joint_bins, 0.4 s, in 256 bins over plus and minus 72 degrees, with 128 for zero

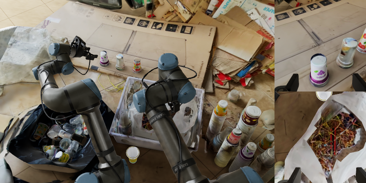R joints -55 -72 -95 -103 85 263, 378 -114 398, 5 -5 -100, 74 67 0, 88. L joints -53 -139 -63 -50 39 67, 868 418 178, 63 -52 -58, -64 -77 0, 87. Camera -342 -108 1419, 60 11 -79, 19 -98 0

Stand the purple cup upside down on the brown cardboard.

128 128 128 128 128 128 255 129 130 127 126 128 129 254
